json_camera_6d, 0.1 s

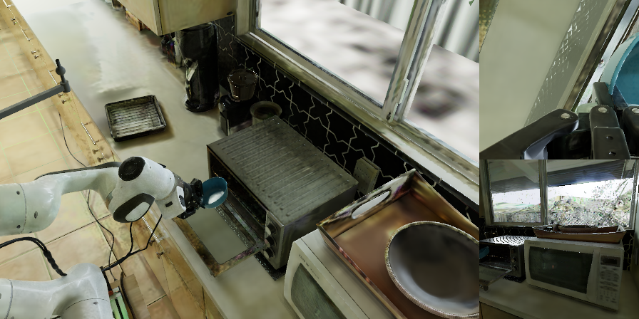R -120 144 1281, 42 36 83, 40 -90 19, 4. Camera 1173, 0 -73 -69
{"arm": {"position": [-0.120, 0.144, 1.281], "rotation": [-0.815, -0.254, 0.520, 0.398, -0.899, 0.185], "gripper": 0.004}}

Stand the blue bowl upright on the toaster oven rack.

{"arm": {"position": [-0.088, 0.122, 1.302], "rotation": [-0.707, -0.520, 0.478, 0.629, -0.772, 0.089], "gripper": 0.000}}
